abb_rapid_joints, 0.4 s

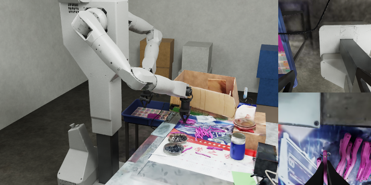R joints -49 -10 88 62 48 28 65, 529 100 36, 0 -1 -100, 0 100 -1, 5. L joints 43 61 -105 -121 120 11 -59, 224 201 72, -2 0 -100, -1 -100 0, 89. Torso joints -159. Base. Camera 884 -1673 888, -34 88 -34, 93 36 0
T_ROB_R: MoveAbsJ [-49.3,-9.5,88.0,62.0,48.3,28.2,64.9], vmax, fine, tool0;
T_ROB_R: g_MoveTo 5.0;
T_ROB_L: MoveAbsJ [43.4,61.4,-104.9,-120.8,120.0,10.6,-59.4], vmax, fine, tool0;
T_ROB_L: g_MoveTo 89.1;
Set_torso [-159.1];
Set_base [0.0,0.0,0.0];

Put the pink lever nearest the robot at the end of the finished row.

T_ROB_R: MoveAbsJ [-49.2,-9.4,87.9,61.8,48.8,28.4,65.1], vmax, fine, tool0;
T_ROB_R: g_MoveTo 0.0;
T_ROB_L: g_MoveTo 89.0;
Set_base [-0.1,0.0,0.0];
